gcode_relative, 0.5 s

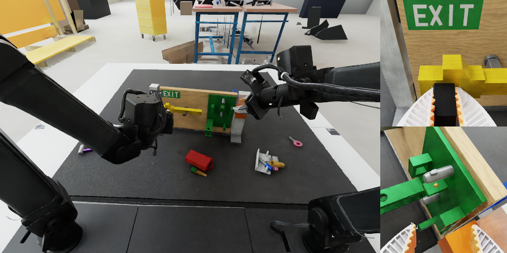R 345 -156 188, 63 49 -60, 74 -61 28, 40. L 344 94 154, 96 -15 -25, -16 -99 0, 14. Camera -123 -2 487, 76 2 -65, 2 -100 0

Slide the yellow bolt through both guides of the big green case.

T1 G91 G1 X0.0 Y0.0 Z0.0 A0.0 B0.0 C0.0 S39.8
T2 G91 G1 X31.6 Y-8.0 Z-8.9 A0.0 B0.1 C-0.3 S0.0
